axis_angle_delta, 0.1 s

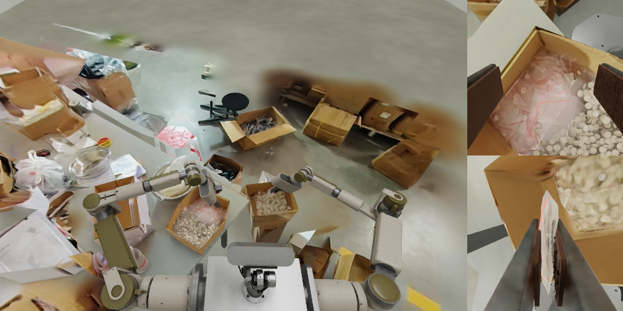R 611 -184 -9, 14 44 -89, -14 -88 -46, 7. L 452 139 164, 3 -34 -94, -98 -19 3, 73. Camera -128 72 1197, 64 -1 -77, 2 -100 2

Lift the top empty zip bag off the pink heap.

right position: 0.1 0.2 -6.2; rotation: -0.61 -0.16 -0.78 3.3; gripper: 0.0
left position: -1.6 2.6 -0.1; rotation: 0.96 0.17 0.22 9.3; gripper: 7.3
